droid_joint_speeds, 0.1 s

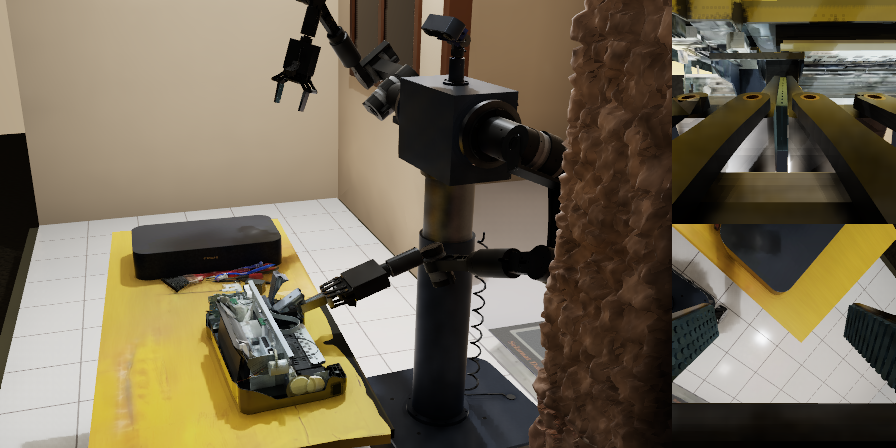R joints 52 1 -105 101 124 -19, 307 -500 436, 29 0 -96, 59 -79 18, 84. L joints 67 57 -101 52 74 73, 467 158 80, 95 -3 -30, 3 100 0, 0. Camera 950 1675 873, -32 -88 -34, -94 35 0

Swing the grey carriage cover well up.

[0.00, 0.00, 0.00, 0.00, 0.00, 0.00, 0.00, -0.05, -0.01, -0.04, 0.04, 0.04, -0.01, 1.00]
